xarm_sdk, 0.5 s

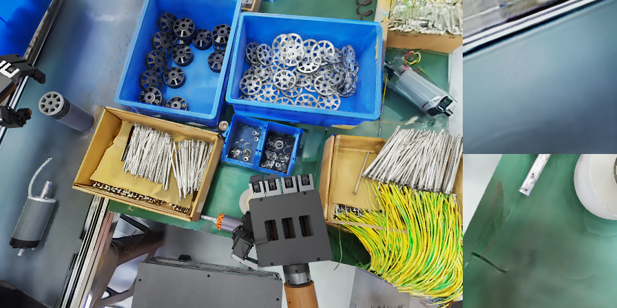R 448 -149 185, 12 15 -98, -93 37 -6, 14, tips -94 -82 141, -97 -114 144, -54 -103 134, -37 -90 42, -19 -109 34. L 654 515 186, 1 26 -97, 97 25 7, 85, tips -93 67 155, -128 155 153, -103 175 151, -37 90 39, -18 109 35. Camera 414 -128 766, 22 9 -97, 11 -99 -7
right.set_servo_cartesian([447.9, -148.8, 184.6, -176.6, 10.8, -110.9])
right.set_gripper_position(81)
right.move_thumb(-94.0, -81.5, 140.8)
right.move_index(-96.8, -113.8, 144.1)
right.move_middle(-53.9, -103.5, 134.2)
right.move_ring(-37.4, -90.5, 42.4)
right.move_little(-19.0, -109.2, 34.5)
left.set_servo_cartesian([654.0, 514.6, 186.1, 175.6, -14.4, 105.7])
left.set_gripper_position(476)
left.move_thumb(-93.2, 67.1, 154.6)
left.move_index(-127.8, 155.2, 153.1)
left.move_middle(-103.5, 174.9, 150.6)
left.move_ring(-37.3, 89.7, 39.3)
left.move_little(-18.3, 109.0, 34.8)

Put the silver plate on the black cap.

right.set_servo_cartesian([447.7, -148.8, 183.3, -176.6, 10.8, -110.9])
right.set_gripper_position(72)
right.move_thumb(-94.4, -81.6, 140.7)
right.move_index(-97.0, -114.0, 144.3)
right.move_middle(-53.7, -103.3, 134.2)
right.move_ring(-37.8, -90.8, 42.2)
right.move_little(-19.3, -109.4, 34.2)
left.set_servo_cartesian([653.1, 515.0, 192.6, 175.6, -14.4, 105.7])
left.set_gripper_position(470)
left.move_thumb(-93.0, 67.2, 154.5)
left.move_index(-128.1, 155.6, 153.1)
left.move_ring(-37.2, 89.7, 40.0)
